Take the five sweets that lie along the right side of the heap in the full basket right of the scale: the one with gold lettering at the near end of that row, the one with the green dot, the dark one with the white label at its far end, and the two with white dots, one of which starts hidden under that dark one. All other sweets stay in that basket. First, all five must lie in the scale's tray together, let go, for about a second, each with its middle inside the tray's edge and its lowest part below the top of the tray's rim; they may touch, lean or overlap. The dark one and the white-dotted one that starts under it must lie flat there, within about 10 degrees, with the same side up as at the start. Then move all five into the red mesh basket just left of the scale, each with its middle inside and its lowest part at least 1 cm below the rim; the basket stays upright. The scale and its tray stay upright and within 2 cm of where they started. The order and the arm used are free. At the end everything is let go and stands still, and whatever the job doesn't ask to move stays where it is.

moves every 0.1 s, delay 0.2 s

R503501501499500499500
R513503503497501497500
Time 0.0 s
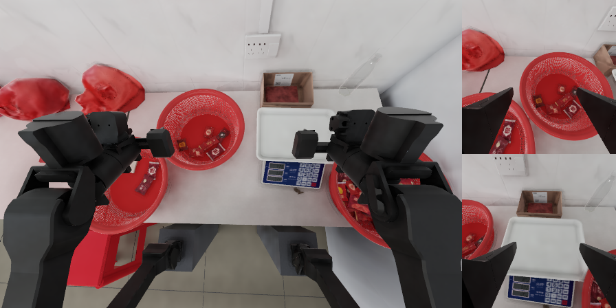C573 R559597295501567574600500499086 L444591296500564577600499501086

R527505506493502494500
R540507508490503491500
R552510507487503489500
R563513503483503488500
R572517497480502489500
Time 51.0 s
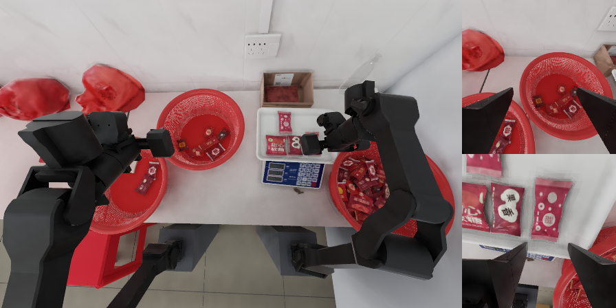C573 R575631292497600498599504514055 L444591296500564577600499501086

R504489497499488502500
R503488497500489502500
R503488497500489502500
R503493499500493501500
R501498499
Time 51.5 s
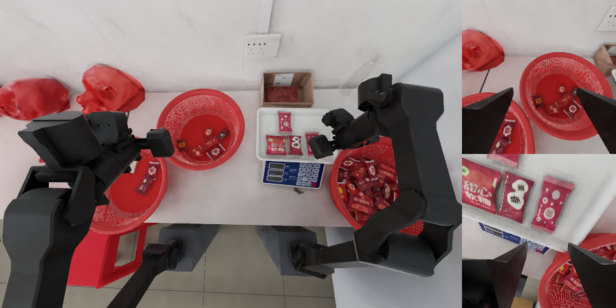C573 R577625290493600496594508533055 L444591296500564577600499501086

hold
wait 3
R503500500
R511502498500499500500
R522505497500497500500
R532509493499496500500
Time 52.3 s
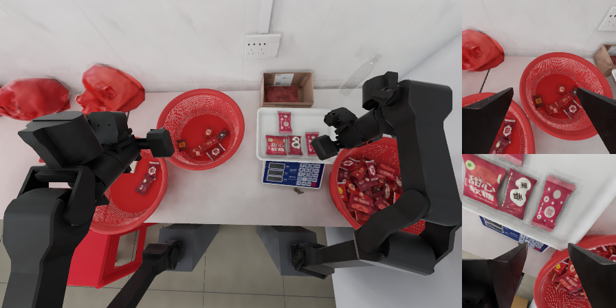C573 R580625290493600496594508534055 L444591296500564577600499501086

R540512490498495499500
R547513485498494499500
R552515481498493500500
R555516475498493501500
R556517469498493501500
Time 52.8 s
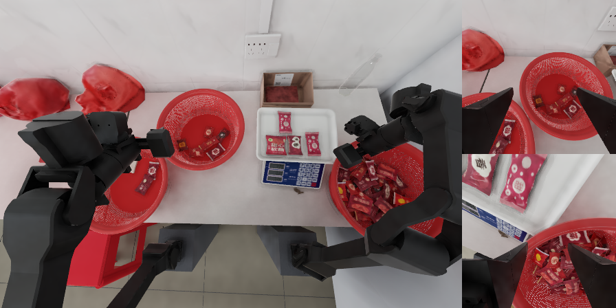C573 R599631284492599493590510542055 L444591296500564577600499501086

R554517464498492501500
R551517461498492501500
R547517458498492502500
R542516457498493502500
R535514459499494502500
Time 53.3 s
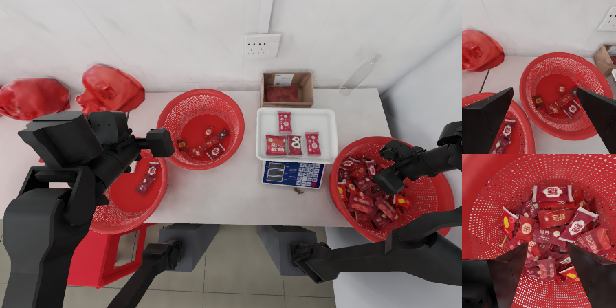C573 R625639266490599490584514553055 L444591296500564577600499501086

R529512463499494502500
R522510468499495502500
R515508476500496502500
R509505485
R503502495
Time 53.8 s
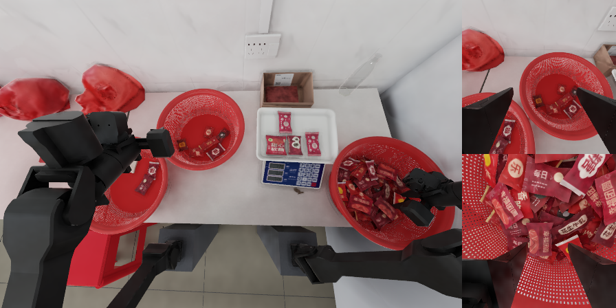C573 R639645249486598488578518560055 L444591296500564577600499501086

hold
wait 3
R499506498
R496510496
R496513495500500499500
R495511496
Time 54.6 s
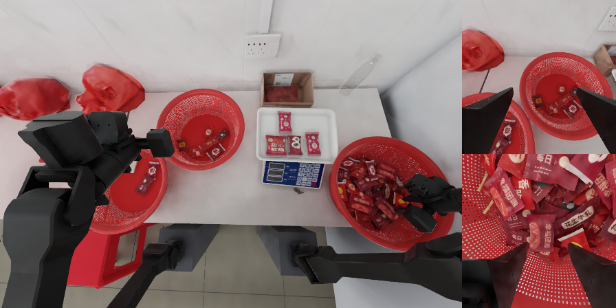C573 R639647247486598488577518561055 L444591296500564577600499501086

R496512496501501499500
R496512496
R497513497
R498513498
R499511499
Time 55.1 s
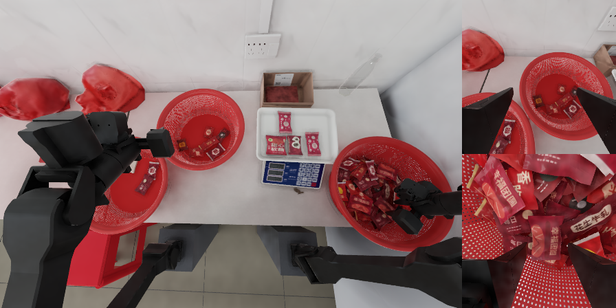C573 R637653244487599489578517560055 L444591296500564577600499501086

R499508499
R499505500
R500503499
R500501500500500499472
R499501500500500500472
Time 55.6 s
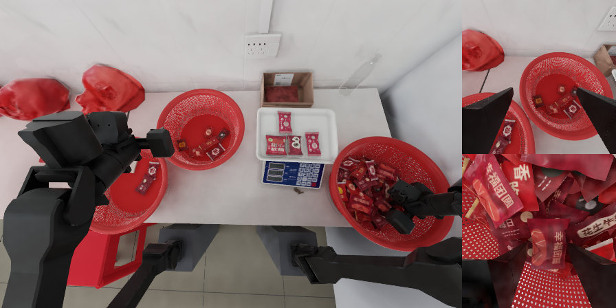C573 R636657244487599489578517560055 L444591296500564577600499501086

R499501499500500500485
R500500500500500500494
R500500500500500500494
R500500500500500500494
R501495500500500500504
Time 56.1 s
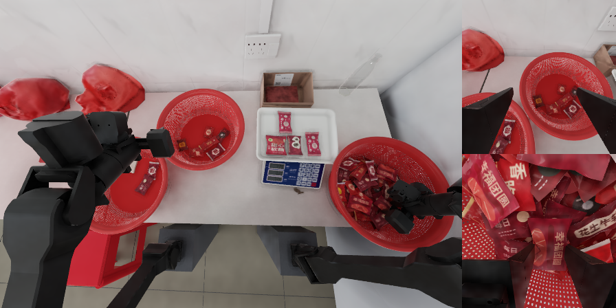C573 R637657245488599490578516560034 L444591296500564577600499501086

R501490501
R501487501
R501487502
R501486503502504499500
R500487504503508499500
R499487505503511498500
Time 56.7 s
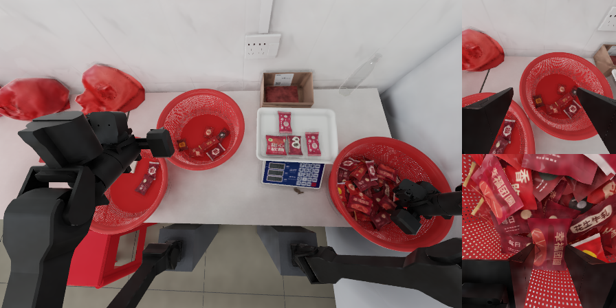C573 R637652245488599490579516560034 L444591296500564577600499501086

R499487505503511498500
R498487505503511498500
R498488505503511499500
R499488506503511498500
R499488506503511498500
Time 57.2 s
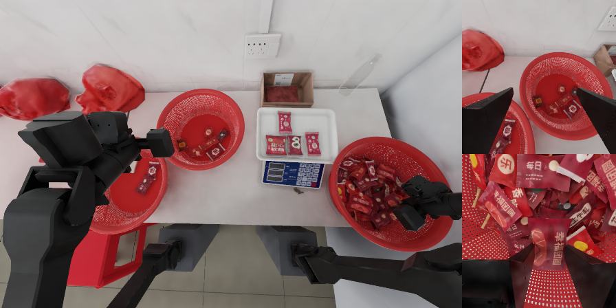C573 R636645248490599497590510542034 L444591296500564577600499501086

R499492504502507499500
R499497501
hold
hold
hold
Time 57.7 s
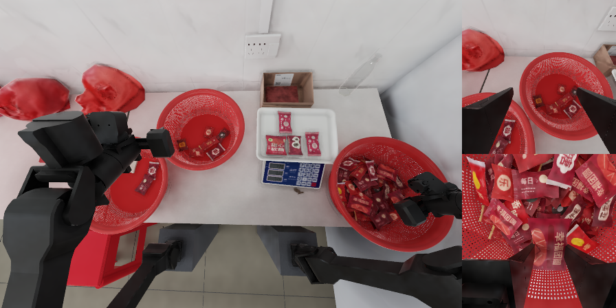C573 R636642249491600500593509535034 L444591296500564577600499501086

hold
R500499504
R498496516500500499500
R493493531501502498500
R487489546502503498500
R480486557503504497500
R471484566503504497500
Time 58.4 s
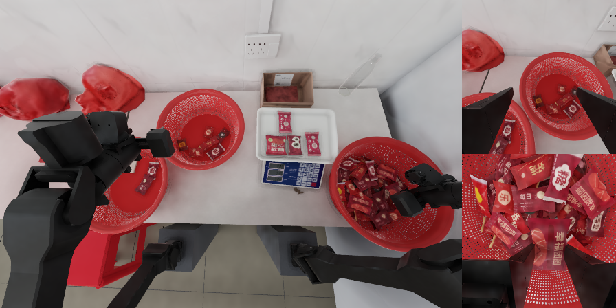C573 R634640260494600501594505533034 L444591296500564577600499501086

R461483571504504498500
R451482571505504498500
R442481569506504499500
R434480564507504500500
R430481556507504501500
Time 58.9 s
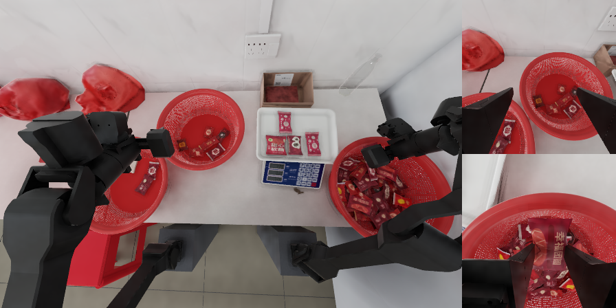C573 R612632295500600508596498528034 L444591296500564577600499501086

R430484546506504503500
R435486536505504503500
R443488526504503503500
R456491518503502503500
R474495510
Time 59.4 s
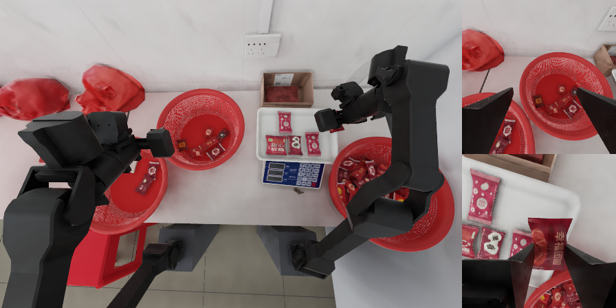C573 R579624317498599517598498521034 L444591296500564577600499501086

R490498504
hold
hold
hold
hold
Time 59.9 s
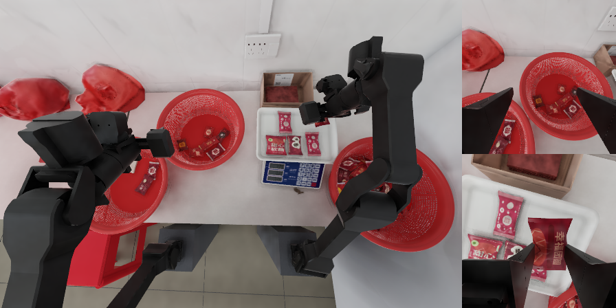C573 R573623319497598518598499520034 L444591296500564577600499501086

hold
R499505502499503500500
R498509503498506500500
R497512504498506500500
R498513505498506500500
R498514505498506500500
R498513504497506500500
R497512505498506500500
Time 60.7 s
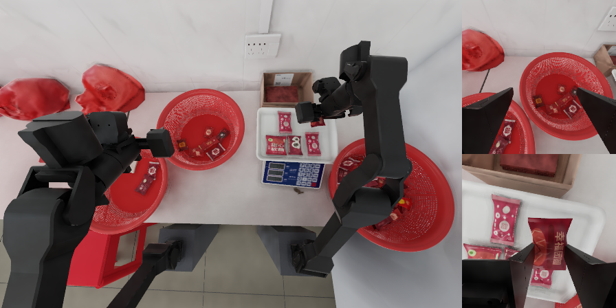C573 R572628321499599515599499511034 L444591296500564577600499501086

R497513505499506500500
R498512505499506500500
R498513505498506500500
R498513504498506500500
R498513503498505500500
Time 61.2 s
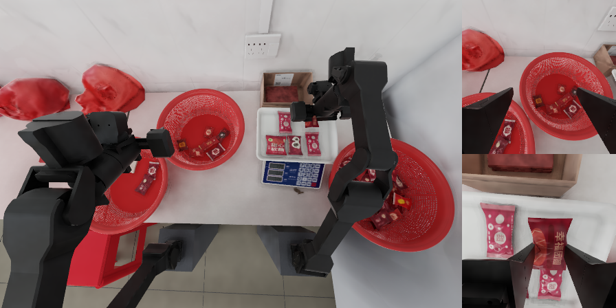C573 R570635323501599511600499499034 L444591296500564577600499501086

R499508502499503500500
R500507501499501500500
R500508501498500500500
R500509500
R500508500
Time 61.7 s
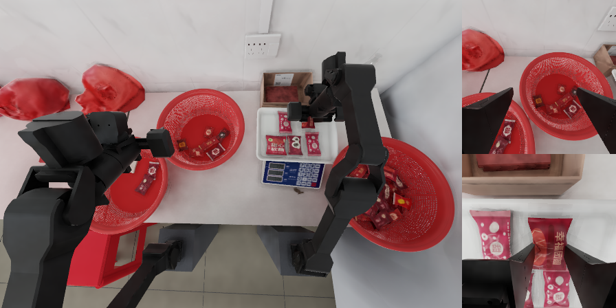C573 R570640324502600509600499496034 L444591296500564577600499501086

R500508501
R500505500
R500503500
R500501500500500500519
R500501500500500500519
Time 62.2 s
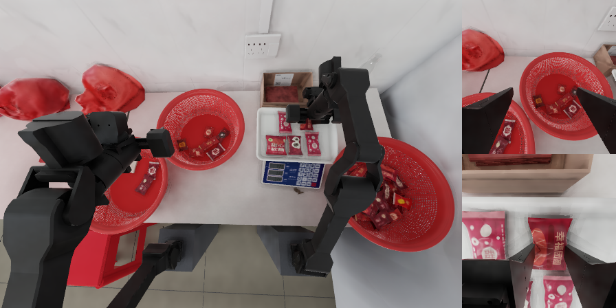C573 R570643324502600508600499496034 L444591296500564577600499501086

R500501500500500500512
hold
R500495499
R500491499
R500488499501500500505
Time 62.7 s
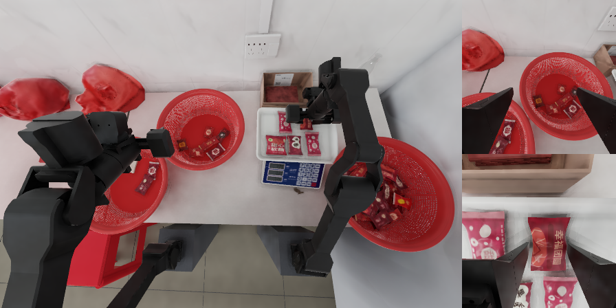C573 R570643324502600508600499496051 L444591296500564577600499501086

R499489499502500500505
R500490499502500500522
R499489499502500500520
R500494499501500500509
R500497500
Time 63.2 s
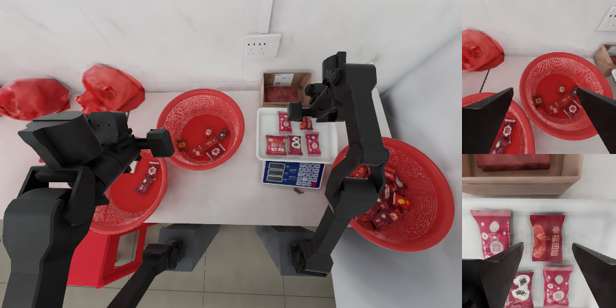C573 R570637324502599511600499496079 L444591296500564577600499501086

hold
hold
hold
hold
R497500499
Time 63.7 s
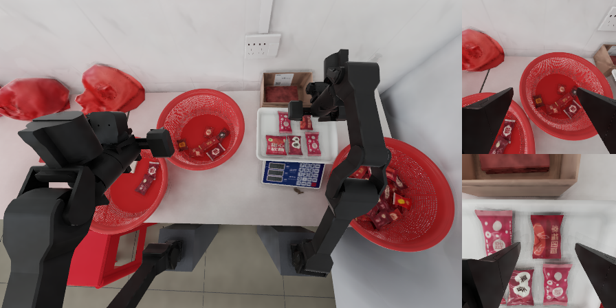C573 R570636324502599511600499496075 L444591296500564577600499501086

R490499496
R480496492502501500500
R471495488
R466495483503501500500
R463497478503501500500
R463499473504501500500
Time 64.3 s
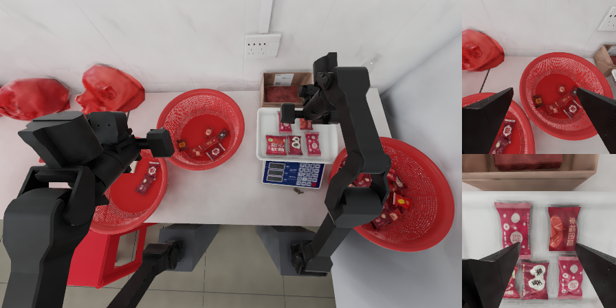C573 R557634318502599514600498495075 L444591296500564577600499501086

R465500470504501500500
R468503468504501500500
R473503469504501501500
R479505472503501501500
R485504478
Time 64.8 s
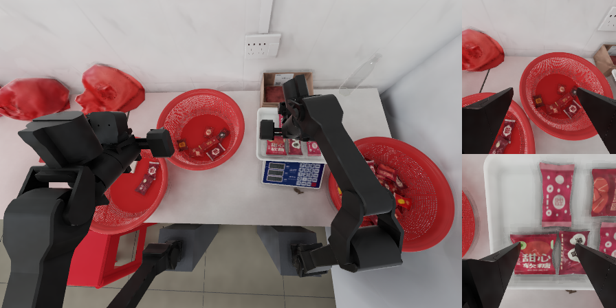C573 R541635303503598521600499493075 L444591296500564577600499501086

R491503486
R497501494
hold
hold
hold
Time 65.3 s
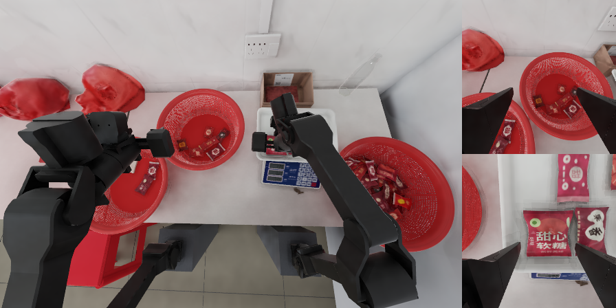C573 R538636298503597522600499492075 L444591296500564577600499501086

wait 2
R501505504502499500500
R502510507503498500500
R502513507
R501512505
R500509503
R500507502
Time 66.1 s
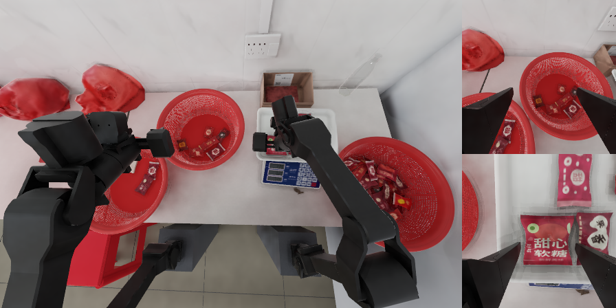C573 R539640300503597525600499494075 L444591296500564577600499501086

R500506502
R500506501
R500503500
R500501500500500500471
R499501500500500500471
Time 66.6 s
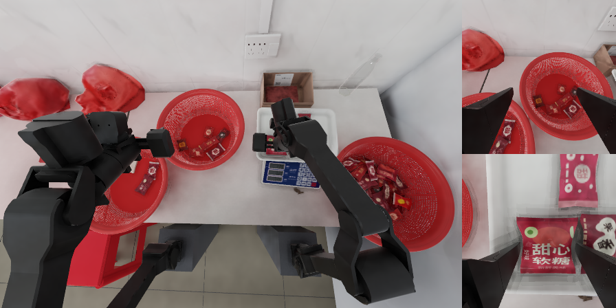C573 R539642301503597525600499494069 L444591296500564577600499501086

R500501500500500500484
R500501500499500500493
R500501500499500500493
R499500500500500500493
R500494499
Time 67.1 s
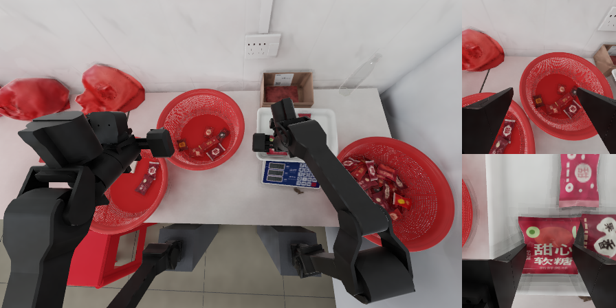C573 R539643301503597525600499494054 L444591296500564577600499501086

R499488497
R499485496500499500490
R499485497500498500490
R498485497500494500490
R496485497499492500490
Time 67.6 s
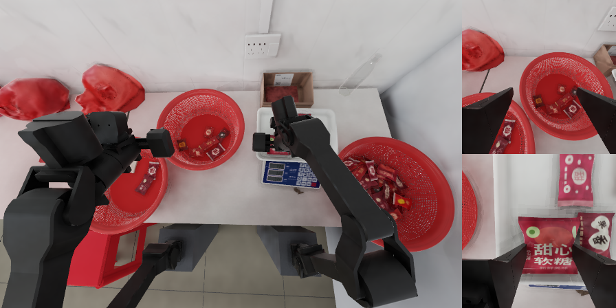C573 R539638300502597525600499495054 L444591296500564577600499501086

R497491498499494500504
R500496500
hold
R500500500500500500490
hold
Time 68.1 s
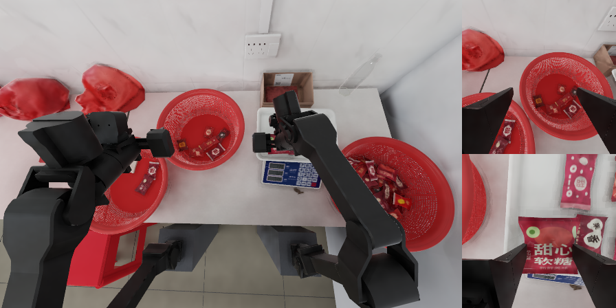C573 R538634299501597524600499503054 L444591296500564577600499501086

hold
R497499502500500500504
R488497507500498500500
R474495513500496500500
R462494518501495500490
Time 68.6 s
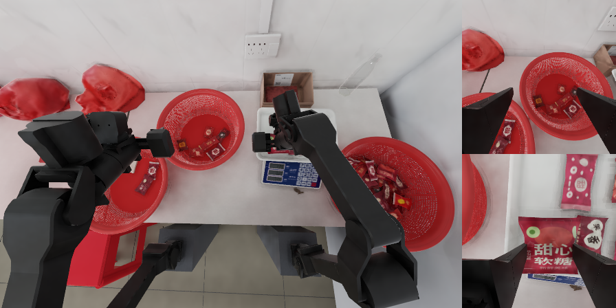C573 R536634300500597524600499504054 L444591296500564577600499501086

R452494519501494501490
R445495517500492501490
R439496513500492500504
R436499509500492500500
R438502504501492501500
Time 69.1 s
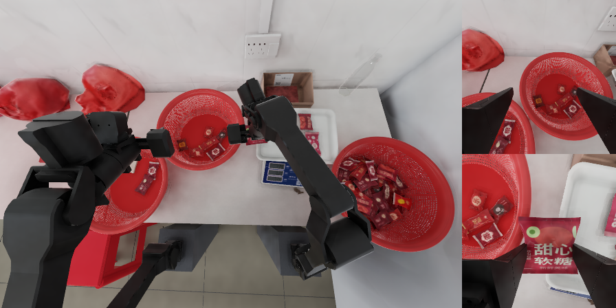C573 R508632309496597524599499517054 L444591296500564577600499501086

R444504499501493501490
R452504496500494500490
R463504495500496500490
R478503496500497500504
R492501498
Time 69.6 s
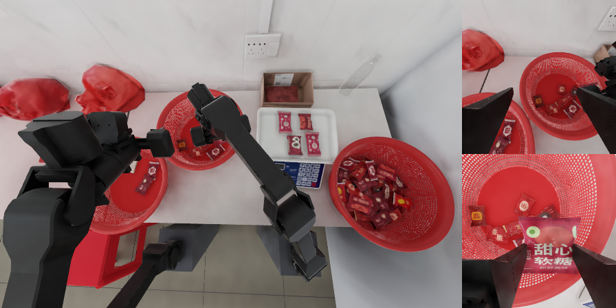C573 R485634308493597524596500527053 L444591296500564577600499501086

hold
R500500500500500500490
hold
hold
R497504502500497500504
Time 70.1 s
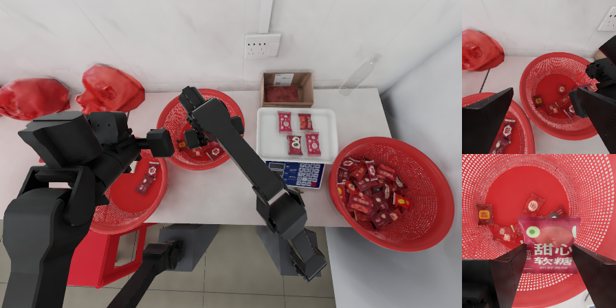C573 R483634308493597524596500528053 L444591296500564577600499501086

R494509503500495500500
R492512503500493500500
R492512503500493499490
R492512503500493499490
R492512502500492499490
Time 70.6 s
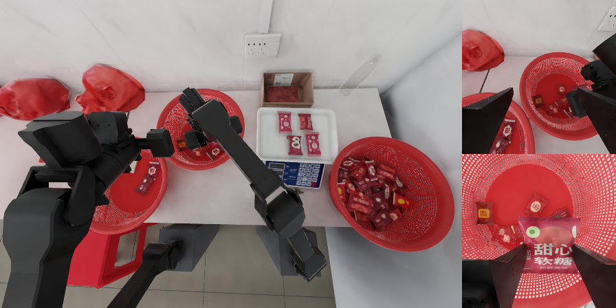C573 R481639309491597524593499537054 L444591296500564577600499501086

R492512502500492500504
R492512502500493500500
R493512503500493500500
R493512503500493500490
R492512503500493500490
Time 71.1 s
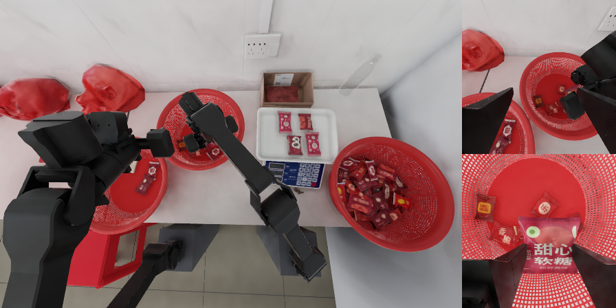C573 R478644310489597522588499547054 L444591296500564577600499501086

R492512503501493500490
R491511503501493500504
R492512503501493500500
R493512502500493500500
R494513502500493500490
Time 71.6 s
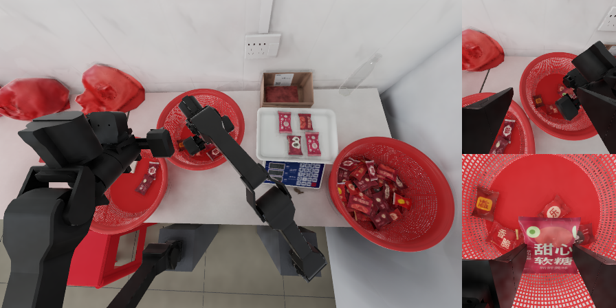C573 R474650311486597521582499557054 L444591296500564577600499501086

R496513501499496499490
R497514500
R499512500499500499504
R500510500
R500505500
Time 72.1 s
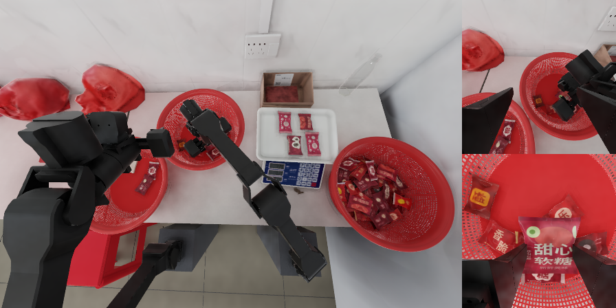C573 R473656312486597519578499562053 L444591296500564577600499501086

R500503500500500500490
R500503500500500500517
R499501500500500500517
R499501499500500500512
hold
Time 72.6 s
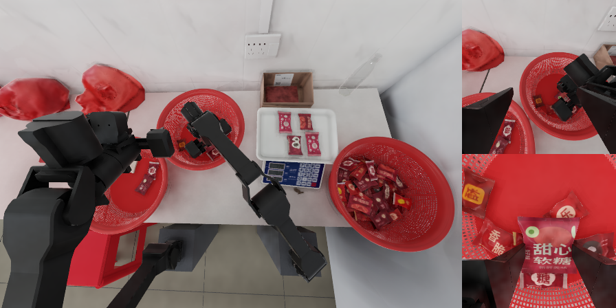C573 R473658312486597519578499562074 L444591296500564577600499501086

R500495500
R499487500
R500485500501500501500
R501486500502501502500
R503486501502503502500
